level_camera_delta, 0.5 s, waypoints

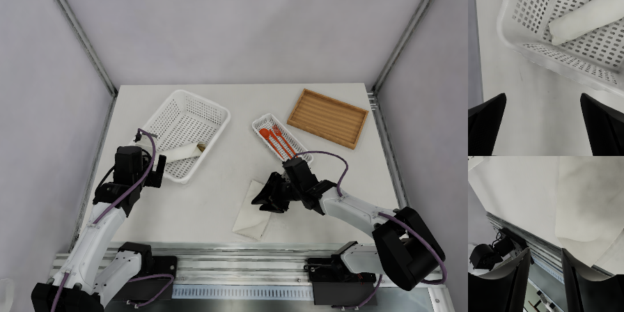R 58 895 322, -66 71 24, 66 70 -27, 35. L -315 816 407, -13 64 76, 95 30 -9, 85. Camera 983, -2 87 49, 100 3 0

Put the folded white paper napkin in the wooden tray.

R504504498496501492501 L500500500
